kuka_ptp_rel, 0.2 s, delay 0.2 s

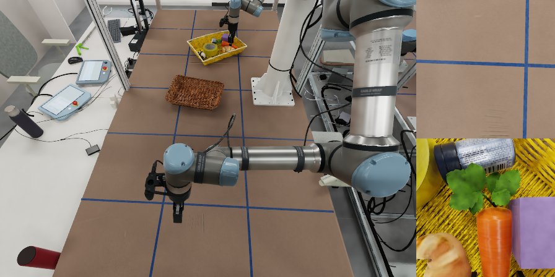R joints 25 -112 115 -52 106 90, 254 -503 46, 0 -1 -100, -32 -95 0, 47. L joints -93 -87 -91 -98 -131 -4, 492 879 239, 9 8 -99, 3 -100 -8, 88. Camera 374 1117 1003, 3 -58 -82, -100 -4 -1

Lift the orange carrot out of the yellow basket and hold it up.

R: PTP_REL {A1 -0.01, A2 0.23, A3 -0.40, A4 0.18, A5 -0.01, A6 0.01}
R: GRIP(46.8)
